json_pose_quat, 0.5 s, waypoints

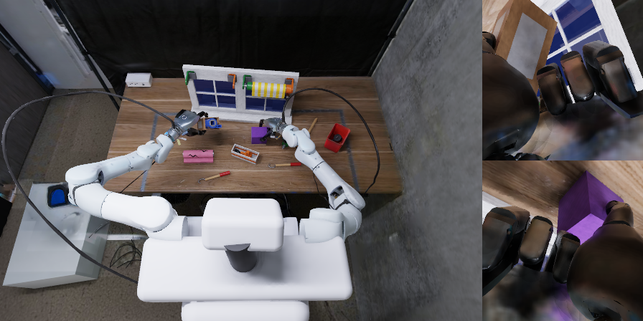R 620 -82 57, 0 35 -94, -100 -3 -1, 59, tips -29 -128 246, -28 -202 247, -5 -142 145, 20 -138 143, 37 -147 131. L 589 199 184, 39 -38 -84, 89 -8 45, 53, tips -47 136 233, -48 202 231, -20 155 132, 0 156 130, 15 166 116. Camera -180 -10 1308, 46 2 -89, 2 -100 -2
{"right": {"position": [0.620, -0.082, 0.057], "rotation": [0.128, -0.706, 0.686, 0.124], "gripper": 0.059, "thumb": [-0.029, -0.128, 0.246], "index": [-0.028, -0.202, 0.247], "middle": [-0.005, -0.142, 0.145], "ring": [0.020, -0.138, 0.143], "little": [0.037, -0.147, 0.131]}, "left": {"position": [0.589, 0.199, 0.184], "rotation": [0.283, 0.734, 0.616, 0.027], "gripper": 0.053, "thumb": [-0.047, 0.136, 0.233], "index": [-0.048, 0.202, 0.231], "middle": [-0.020, 0.155, 0.132], "ring": [0.000, 0.156, 0.130], "little": [0.015, 0.166, 0.116]}}

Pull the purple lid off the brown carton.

{"right": {"position": [0.619, -0.082, 0.054], "rotation": [0.125, -0.706, 0.686, 0.124], "gripper": 0.062, "thumb": [-0.029, -0.126, 0.247], "ring": [0.021, -0.138, 0.143]}, "left": {"position": [0.589, 0.199, 0.186], "rotation": [0.284, 0.735, 0.616, 0.027], "gripper": 0.030, "thumb": [-0.047, 0.135, 0.233]}}
